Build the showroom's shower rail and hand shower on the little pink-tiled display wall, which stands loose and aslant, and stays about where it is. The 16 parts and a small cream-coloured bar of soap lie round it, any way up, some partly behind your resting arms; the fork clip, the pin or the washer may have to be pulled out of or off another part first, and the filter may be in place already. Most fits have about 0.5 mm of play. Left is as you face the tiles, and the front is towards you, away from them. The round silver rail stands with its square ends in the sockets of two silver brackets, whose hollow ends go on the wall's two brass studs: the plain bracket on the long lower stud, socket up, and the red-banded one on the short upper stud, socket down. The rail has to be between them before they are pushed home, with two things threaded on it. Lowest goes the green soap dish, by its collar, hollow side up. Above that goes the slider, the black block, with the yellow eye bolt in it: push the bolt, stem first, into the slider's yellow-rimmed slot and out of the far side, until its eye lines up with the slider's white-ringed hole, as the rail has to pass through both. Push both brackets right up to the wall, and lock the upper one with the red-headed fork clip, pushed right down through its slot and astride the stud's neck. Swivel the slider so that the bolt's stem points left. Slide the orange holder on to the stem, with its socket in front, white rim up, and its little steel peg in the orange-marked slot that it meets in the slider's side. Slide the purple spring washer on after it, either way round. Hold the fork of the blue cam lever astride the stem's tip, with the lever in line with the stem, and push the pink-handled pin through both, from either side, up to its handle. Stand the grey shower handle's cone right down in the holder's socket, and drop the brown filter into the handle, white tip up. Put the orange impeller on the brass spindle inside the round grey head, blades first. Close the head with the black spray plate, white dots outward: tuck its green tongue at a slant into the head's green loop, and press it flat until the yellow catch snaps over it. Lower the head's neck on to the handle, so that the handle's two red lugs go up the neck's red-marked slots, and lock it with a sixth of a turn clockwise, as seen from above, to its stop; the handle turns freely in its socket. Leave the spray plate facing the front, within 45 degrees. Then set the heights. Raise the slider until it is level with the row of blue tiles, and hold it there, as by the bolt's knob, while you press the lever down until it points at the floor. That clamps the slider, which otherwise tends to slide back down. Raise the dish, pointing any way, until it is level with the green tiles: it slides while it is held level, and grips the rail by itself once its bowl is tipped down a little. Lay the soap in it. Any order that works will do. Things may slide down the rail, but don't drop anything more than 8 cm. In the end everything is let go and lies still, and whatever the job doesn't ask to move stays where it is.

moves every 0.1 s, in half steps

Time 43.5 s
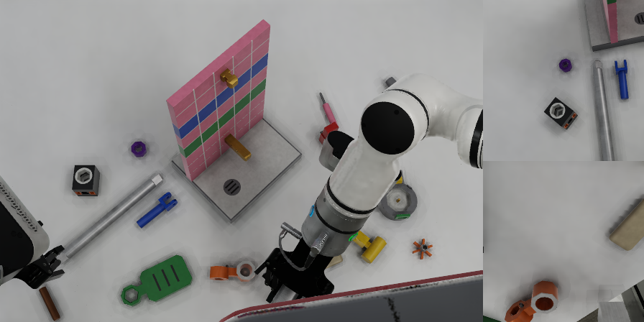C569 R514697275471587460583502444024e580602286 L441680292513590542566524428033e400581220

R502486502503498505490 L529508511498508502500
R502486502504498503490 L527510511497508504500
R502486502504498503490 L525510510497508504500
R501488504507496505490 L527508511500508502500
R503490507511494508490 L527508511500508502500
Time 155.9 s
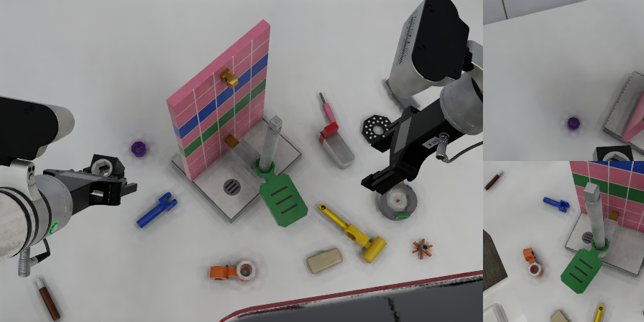C569 R540664310461592495532519593050e610558291 L460665308516586548598492481030e404570247

R506510487497502493500 L521474497500506498490
R504508490 L514480500
R499506492501502496500 L518480503502506500490
R504508490499504496500 L522480500502508498490
R504508490499502496500e502514498 L526476500502508498490
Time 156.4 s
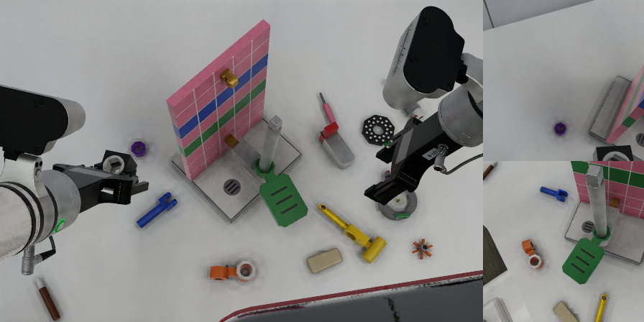C569 R541666308465594495536519591050e609558292 L465661307519586548597492476030e404567249

R504510490499504494500e504518499 L522476502500506498490
R505514485499504494500 L524476502500508498490
R505512485499504494500 L524476502502508498490
R504510488499504494500 L526474500502508498490
R501506494 L520482501e506482513
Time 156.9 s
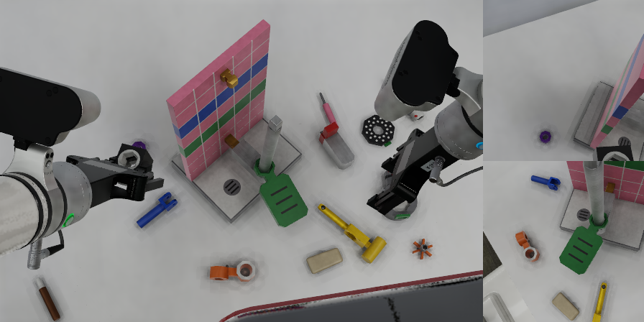C569 R543668306471595495542517589050e609560292 L470656307523585547595490471030e405563251

R501508492501500496500e504518499 L520484503502506500490
R504510490501504494500e504522499 L524482502502508500490
R505514485499504494500 L528480503502508500490
R504514487499502496500 L528480505502508500490
R504514488499502496500 L530480503502510498490
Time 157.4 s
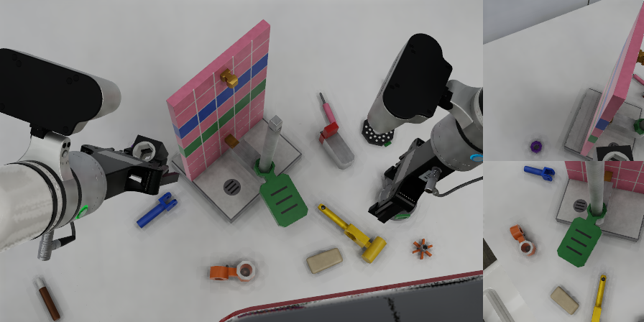C569 R544671304475597496546515588050e608563292 L475652308525585546593491465030e407560255

R504512488499504494500 L530480503500510498490
R502512488499504494500 L528480503500508498490
R502508490e500520498 L519484505
R504510490501502496500e503524496 L521486506502506500490
R506514487499504494500 L528486505502510502490
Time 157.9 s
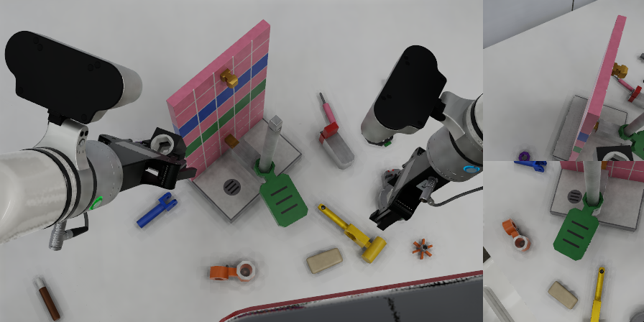C569 R545674302479598497550513586050e607566293 L481648308528585545591491459030e409557258

R505516485499502494500 L533486508502510500490
R504514488499504494500 L531486507502510500490
R504514488499504494500 L529486507502510500490
R502514488499504494500e496524497 L531486507502510500490
R504514488501502494500e499528496 L531486507502508500490
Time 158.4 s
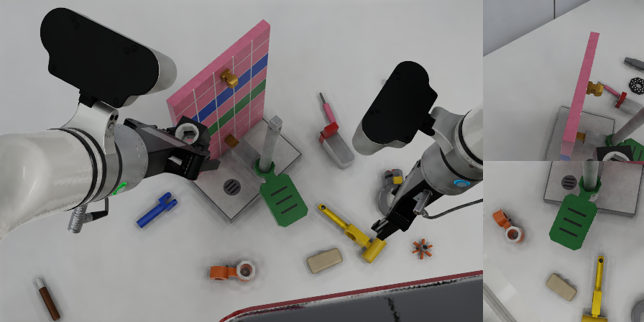C569 R546677300485599498554510583050e605569293 L487645310531584544587493452030e413555262

R502512488 L526490504502506500490
R504512488499502496500 L525492506502508500490
R504514488499506496500 L527494509502510502490
R506518489499504494500 L531492509502510502490
R504518488501504494500 L533492508502510502490
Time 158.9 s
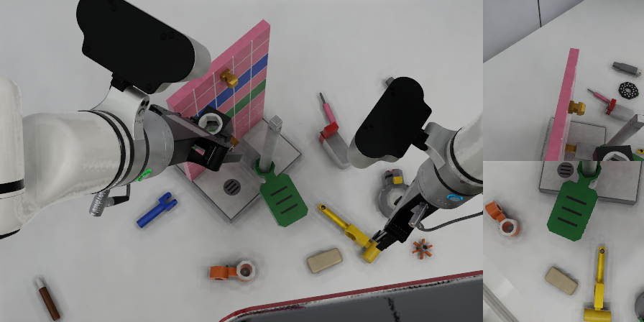C569 R548681298489599498558508581050e604573293 L493643312533584543584495446030e417554266

R504516488501504494500e494528497 L533494508502510502490
R504514488499502494500e497530495 L531494507500510502490
R504516487499504496500 L527494507500508502490
R504514490501504496500 L523494506502506500490
R504512490501504496500 L522498504502508502490
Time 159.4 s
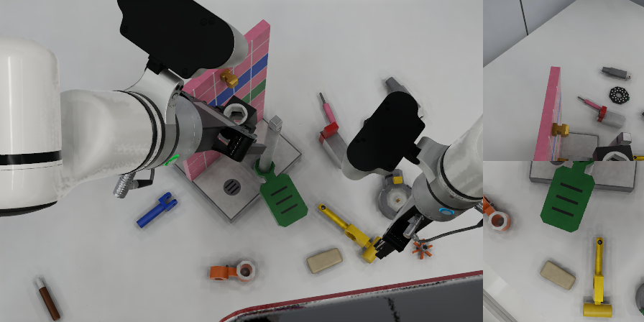C569 R549684296493600500562505579050e603578293 L499642314534584542580497440030e422552270

R502512490499502496500 L521500506501508504490
R504512490499502496500 L521498506500506502490
R503512492 L517500505500506502490
R503510494501502496500e499522492 L515500505500506502490
R503510494e499524492 L518500503
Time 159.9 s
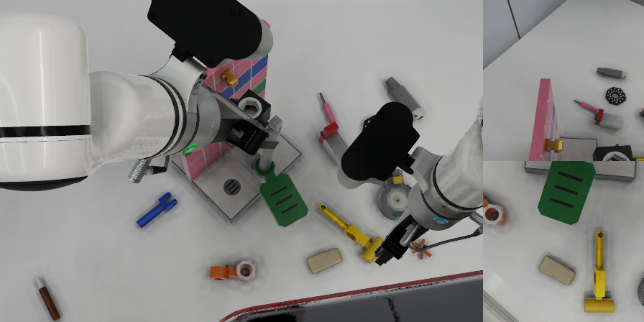C569 R550687294496600500563503578050e601581292 L503642316534585540577500436030e426552272

R501510492500502498500 L516500503500504500490
R503508494 L514500502500506502490
R503508494498502498500 L512500502
R501508494 L514498502500504500490
R503506496500502498500 L512500500
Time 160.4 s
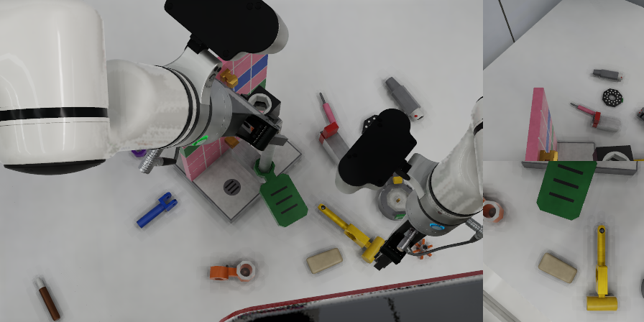C569 R550688293498600500565502576050e601583292 L505642317534586539575500434030e428551274

R502504498 L510500500500502500490
R501504496500500498500 L510500500500502502490
R501506494e499516494 L508500501
R501506496500502498500e499516492 L508500501502504500490
R503504496 L506502499
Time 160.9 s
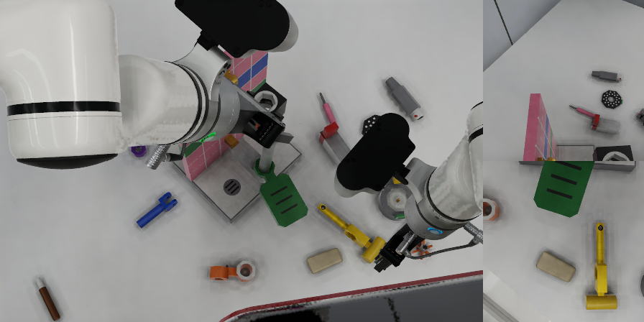C569 R551689293499600500565500576050e600585291 L506641318534586539574501433030e430551275

R501504496 L508502499
R500504498 L509502497498502502490
R501504496498500498500 L508500501
R501504496 L508500501500502502490
R500504498 L508500499
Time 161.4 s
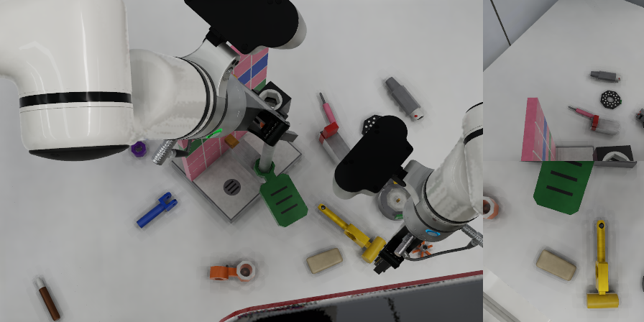C569 R551690292500600500566500575050e600586291 L508642318534586538573502432030e431551275

R500504498500502498500 L508500499500504500490
R500504498 L506500501
L506500501
Re503508494
Re505508495 L503500496
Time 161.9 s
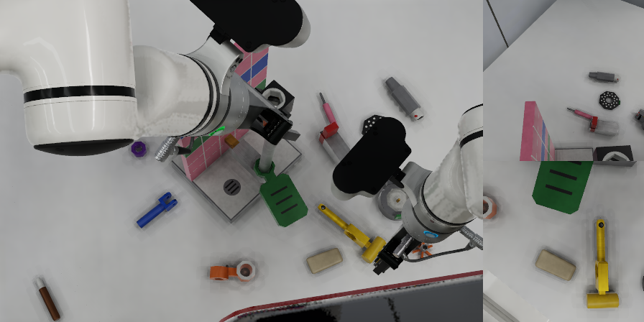C569 R551691292501600500566500575050e599587291 L508642319534586538572502431030e432551275

L503500496
L503500496
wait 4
R497512504
R495522507
R491526507
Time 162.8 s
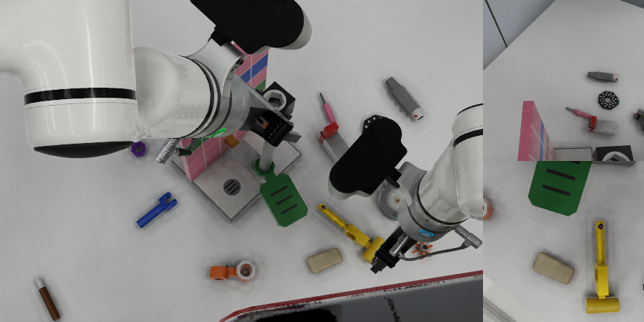C569 R550693293501600500566499575050e598589290 L509642318534586538572502431030e432551275

R489528504
R489526504
R491520503
R493520503
R496520501
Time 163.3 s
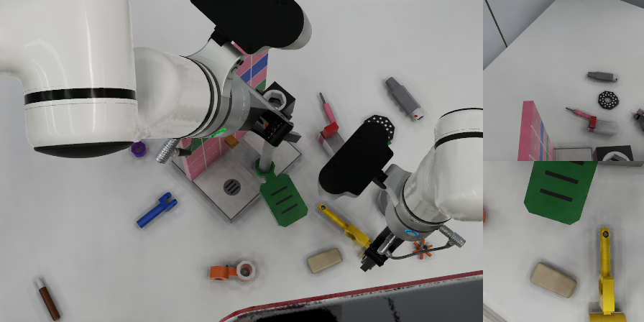C569 R549699294501600500566499575050e595593289 L509642318534586538572502431030e432551275

R496520499
R496518501e498520488
R496516501e498518488
R498516498
R498514500
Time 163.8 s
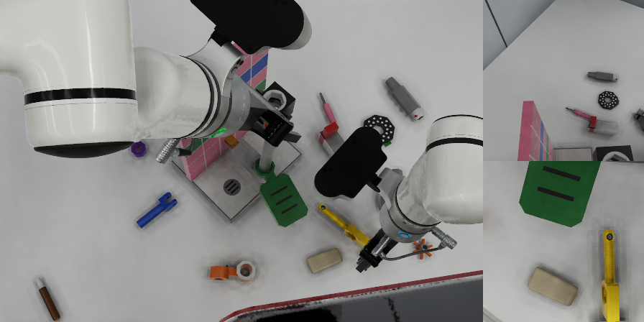C569 R548703295501600500566499575050e594596287 L509642318534586538572502431030e432551275

R498512500
R498510500
R498510498
R500510498
R498508498
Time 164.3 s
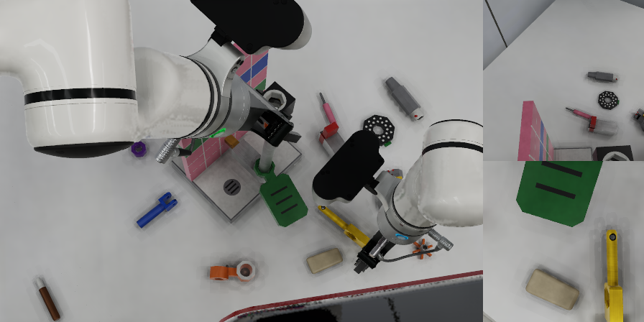C569 R548706295501600500566499575050e593597287 L509642318534586538572502431030e432551275

R500508498
R498506500
R500506500
R498506500
R500506498e504510490
